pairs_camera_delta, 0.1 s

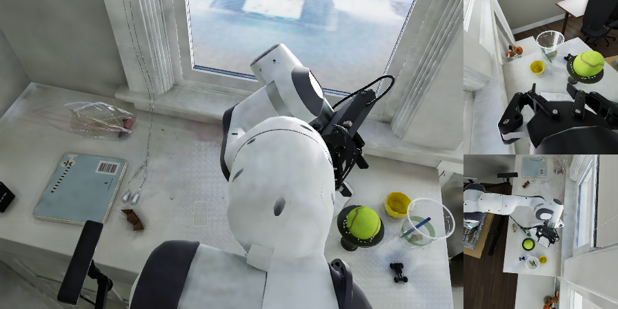R 271 57 802, 61 71 35, -58 70 -42, 79. Camera 761, 1 -60 -80

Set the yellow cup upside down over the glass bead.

position x=+45 y=-10 z=+0 rotation rx=-7.8 ry=+2.4 rz=-6.1 grip=-1
